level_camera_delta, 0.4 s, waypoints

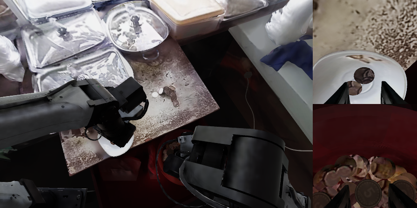R 98 691 127, -9 77 63, 99 -1 16, 41. L -118 531 137, -1 100 -2, 85 0 -52, 35. Camera 566, -1 91 42, 100 1 0

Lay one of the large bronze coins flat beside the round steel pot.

R499506502499500500499 L500500500500500500498
